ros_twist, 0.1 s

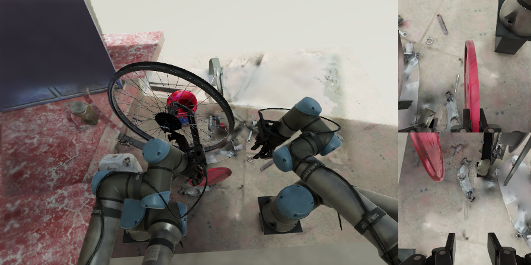R 224 -203 358, -8 47 -88, 100 2 -8, 40. L 133 30 385, 8 -47 -88, -99 -17 0, 10. Camera -198 44 1245, 52 -1 -85, -6 -100 -2

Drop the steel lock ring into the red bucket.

right_twist: {linear: {x: 0.138, y: -0.122, z: -0.232}, angular: {x: -0.62, y: 0.02, z: -0.38}}
right_gripper: {position: 0.040}
left_twist: {linear: {x: 0.000, y: 0.000, z: 0.000}, angular: {x: 0.00, y: 0.00, z: 0.00}}
left_gripper: {position: 0.000}
